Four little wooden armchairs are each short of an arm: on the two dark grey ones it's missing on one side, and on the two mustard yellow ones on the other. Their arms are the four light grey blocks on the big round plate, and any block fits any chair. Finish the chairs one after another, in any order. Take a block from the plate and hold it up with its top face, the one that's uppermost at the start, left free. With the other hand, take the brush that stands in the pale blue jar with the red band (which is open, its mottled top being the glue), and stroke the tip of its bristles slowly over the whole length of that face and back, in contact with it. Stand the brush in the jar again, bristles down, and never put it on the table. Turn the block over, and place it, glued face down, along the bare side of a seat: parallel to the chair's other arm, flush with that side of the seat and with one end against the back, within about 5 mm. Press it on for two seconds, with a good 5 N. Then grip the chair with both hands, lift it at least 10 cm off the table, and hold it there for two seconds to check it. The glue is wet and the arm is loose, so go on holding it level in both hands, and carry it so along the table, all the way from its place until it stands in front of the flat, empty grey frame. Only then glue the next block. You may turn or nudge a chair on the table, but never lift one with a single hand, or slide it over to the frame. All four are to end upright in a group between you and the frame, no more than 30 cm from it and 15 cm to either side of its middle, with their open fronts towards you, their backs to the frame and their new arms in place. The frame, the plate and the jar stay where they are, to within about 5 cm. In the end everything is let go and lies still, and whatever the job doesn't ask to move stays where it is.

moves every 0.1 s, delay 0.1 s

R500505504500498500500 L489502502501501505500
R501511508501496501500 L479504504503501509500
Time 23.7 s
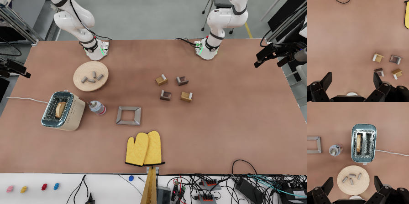C569 R349614328499600507400498504090e359564439 L611603330501600498400501500089e623562445

R501518513501492501500 L464506507504502516500
R502523519501490502500 L456508509506502520500
R501517518500491502500 L466507508505502516500
R501517524499490503500 L465507509505502517494
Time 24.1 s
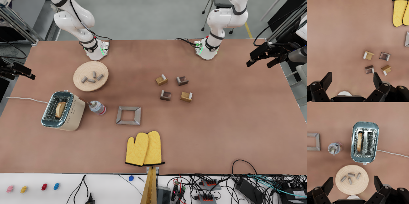C569 R349619329498600509400499499090e359564440 L602605331488599502401488501089e623562444

R501518528499488503500 L461507510506503519494
R501516527499489503500 L464505510505503518494
R502520530499488503500 L462506510505504519500
R502523531499487504500 L458506510505504521500
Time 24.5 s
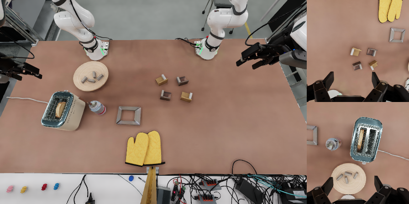C569 R350626333496599510401497490090e359563445 L591607333472596507404471501083e623562444

R501521528499488504500 L463505509504503518500
R502523530500487504500 L461506509505503519495
R501524531500486503500 L457506508504503521495
R501520527499488503500 L461505506503503519495
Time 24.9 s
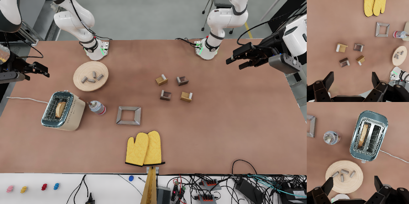C569 R351633339493599511402495479090e359562451 L580609337455588514411454501081e623562444

R500521528499488503500 L460507506503502520500
R501522529499487503500 L456507506504502521500
R501519527499488503500 L461505505503502519500
R501521528499487503500 L459506506503502519495
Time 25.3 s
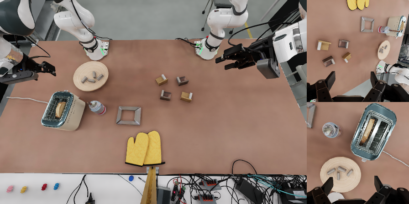C569 R351641345490599511405494469090e359561456 L568611339440577520421438500078e623562443

R501522529499486503500 L456505506504502521495
R501518526499488503500 L462504505503501518495
R501520527499487503500 L460506505503501519500
R501522528499486504500 L457505505503501521500
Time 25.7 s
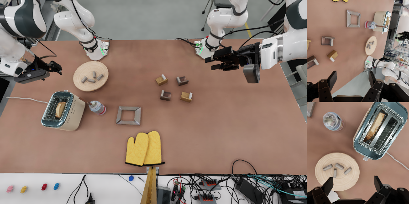C569 R352649350488599512409493459090e358561461 L557613342427564526434425498073e622563441

R500518525498488503500 L461504505503501519500
R501520526498487503500 L459506505503501519495
R501521528498486503500 L456506506504501521495
R501517525499487503500 L461504504503501518495
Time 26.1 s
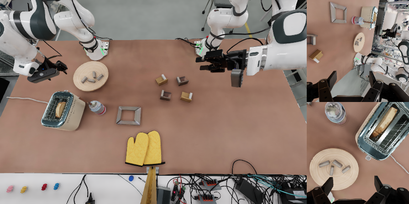C569 R352657356484598511414492449090e358561465 L546614344418548530449414495070e622563439

R501519526499487503500 L458505505504501519500
R501521527499486503500 L456505505504500520500
R501517523498488503500 L461503504503500518500
R501520525498487503500 L458505505503500519496
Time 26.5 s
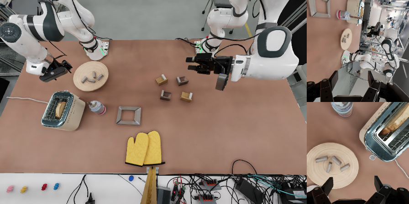C569 R353664362481598511421491439090e357561468 L534616347411530534465407491068e620564435

R502521526498486503500 L456505505504500521500
R501517524498487502500 L461503504503500518500
R501518525499487502500 L459505505504501519500
R501520526499486502500 L458503505505501521500
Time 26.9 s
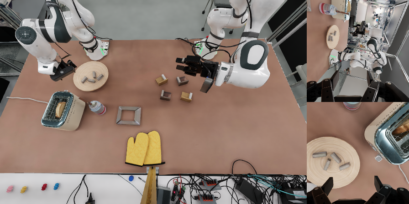C569 R353672367478597509428491431090e356562472 L522618349408512536482402487064e618566430

R501516522498488502500 L464501505504501519500
R502519524498487503495 L461503506505501520495
R502520525498486503495 L459502506505501522495
R502516522498487502500 L464500505504501519495
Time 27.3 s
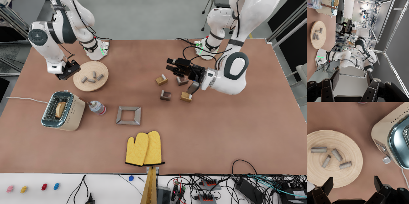C569 R354680373476597508436490424087e356562474 L511620351408494538499402482061e615570423

R502518524499487502500 L461502505504501520500
R502519524499486502500 L459501504505502522500
R501516521498487502500 L464498501504501520500
R502519522498487502500 L460499500505502521495
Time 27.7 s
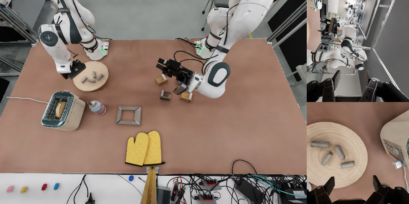C569 R354688379473596507445491417085e355563476 L500622355411475539517404477059e611575415

R502520523498486502500 L458500500505501522495
R502517520498488502500 L463499499504501520495
R500519519498489502500 L460500499504501521500
R499521517498489502500 L458500499505501522500
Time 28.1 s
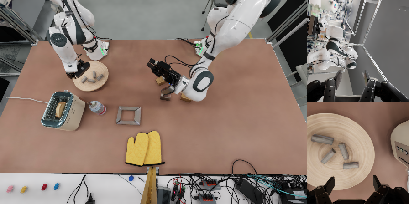C569 R355695385471596505454491412085e355563477 L489624357418458539533410471053e605583406

R498518514498491502500 L463499497504501520500
R496518510498493501500 L464500497504501520500
R494516505499496501500 L468499496504500518500
R492515502499497501500 L472498495504500517495
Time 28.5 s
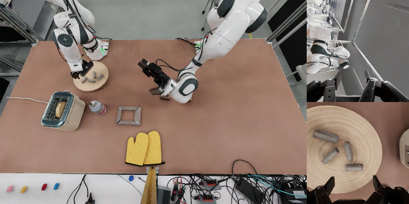C569 R355702389470595502462490408085e355563477 L478626360427443538546418466053e599594398

R492515501 L476497495503499515500
R493512500 L484496494502499511500
R494511500 L487495494502499510500
R494509499e497498488 L489494494502499509500
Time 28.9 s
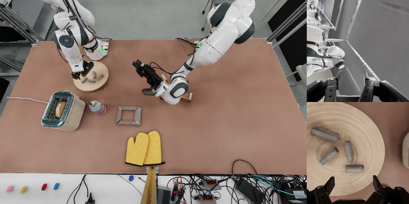C569 R354705389470595501464490407085e356562474 L472627360434434537555425463049e593604394

R494508499e497499489 L489493495502499509500
R495508499 L487494497502498508500
R498508499 L487495497502498508500
R500508499 L487496497502498508500
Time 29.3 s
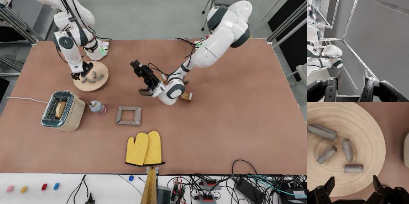C569 R352707389470595501464490407085e356562472 L469627360438431537558428462049e591608393

R500508499 L490496497502499508500
R500506500 L493495495501499507500
R499504500 L495495495501498505500
R499503499 L497494494501498504500
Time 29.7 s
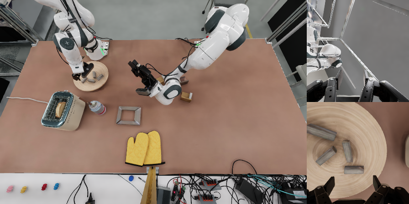C569 R352708389470595501464490407085e356562470 L467628361441428536560431461049e589612392

R499502499 L498493495501498504500
R499502499 L498493496501498504500
L498493496501498504500
L498495497501498503500
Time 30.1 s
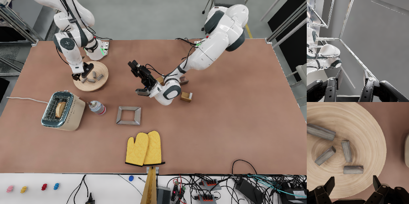C569 R352709389469595501464489407085e356562470 L467627360442427536562432461049e589613392

L498498498
hold
hold
hold
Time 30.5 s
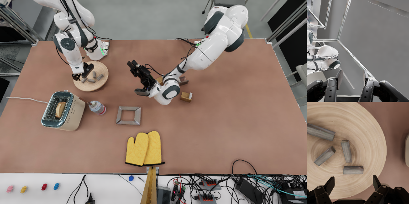C569 R352709389469595501464489408085e356561469 L466626360443426534564433461049e588613392

hold
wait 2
R496511502500500502500
R493521505501500504500
R493521505501500504500
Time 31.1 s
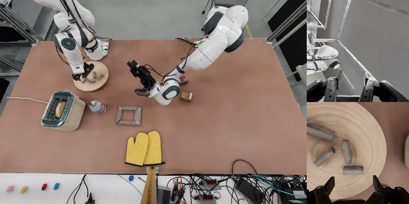C569 R352710389468595500464488407085e356561468 L466626359443425534564433461049e588614392

R491525505502500503500
R491524502502500502500
R490522500
R491517499
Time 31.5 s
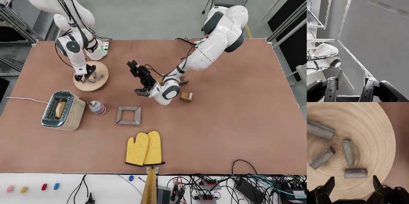C569 R350717391466594500465488407085e358561460 L466626359443425534564433461049e588614392

R492513496
R492510494
R493509493
R493509493
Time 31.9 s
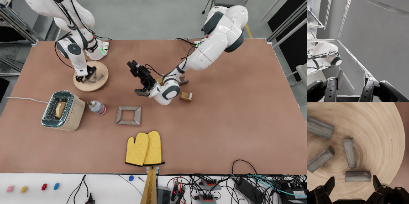C569 R349721393465594501465488407085e359561453 L466626359443425534564433461049e588614392

R493510493
R492510494
R493508494
R494505494
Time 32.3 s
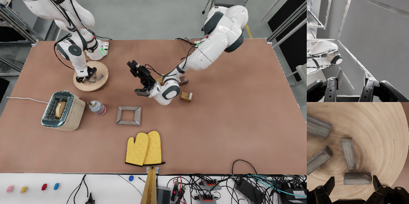C569 R348724393465594501465488407085e359562449 L466626359443425534564433461049e588614392

R495502493
R496501493500500501490
R496500493500500501490
R496500494500500501490
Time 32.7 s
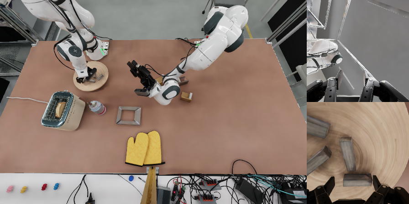C569 R347724392465594502465489407080e359562447 L466626359443425534564433461049e588614392

R496500495
R497500497
hold
hold
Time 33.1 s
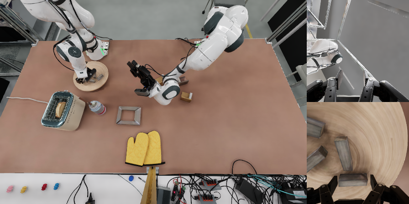C569 R346724391465594501465488407075e359562446 L466626359443425534564433461049e588614392

hold
hold
hold
R500499501500500501460
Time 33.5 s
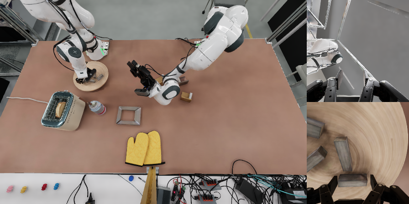C569 R346725391465594502465488407075e359563446 L466626359443425534564433461049e588614392

R500499501500500501460
R500499501500500501460
R499499501500501500460
R499499500500501500460
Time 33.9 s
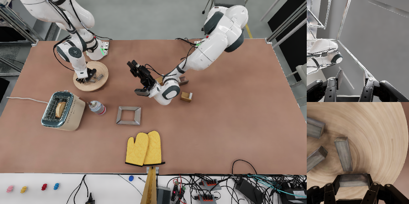C569 R347725391464593502465488407062e359563446 L466626359443425534564433461049e588614392

R499499500500501500460
hold
hold
hold
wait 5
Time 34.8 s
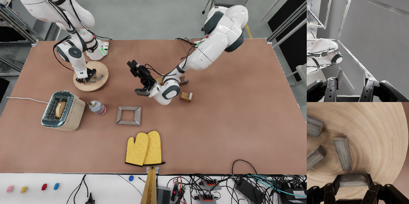C569 R346724391464593502465488407062e359563446 L466626360443425534564433461049e588613392

R502500500
R502500501
R502500501
R502500501
R502500501
R502500501
R502500501
R502500501
R502500501
R502500501
R502500501
R502500501
R502500501
R502500501
R502500501
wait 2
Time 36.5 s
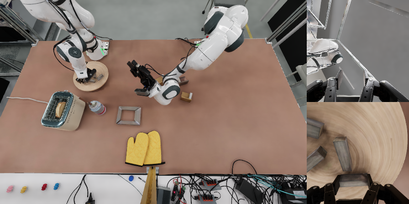C569 R346725391464593502464488407062e359563446 L466626360443426534564433461049e588613392

hold
R499487501
R500475501
R502460499
R504449498498499500490
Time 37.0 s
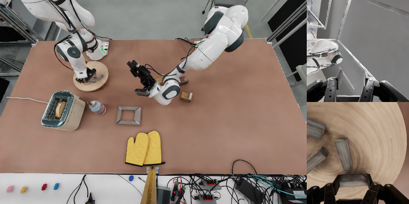C569 R347723391466594504463490408062e359562449 L466626360443426534564433461049e588613392

R506445499497498500490
R513446499496499498490
R519449499496499497490
R524452497497500495490
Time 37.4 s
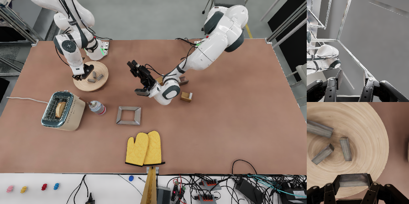C569 R350709390467594503463490408062e357561467 L466626360443426534564433461049e588613392

R517465497498500497490
R519467495497500496490
R522468493497500496490
R528465491498501495490
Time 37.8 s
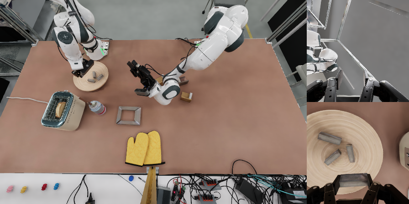C569 R358699389473596500462489408062e352564481 L466626360443426534564433461049e588613392

R520469490498500497490e483507516
R522466488498501496490e483507513
R524464488497501495490
R529461487497502494490
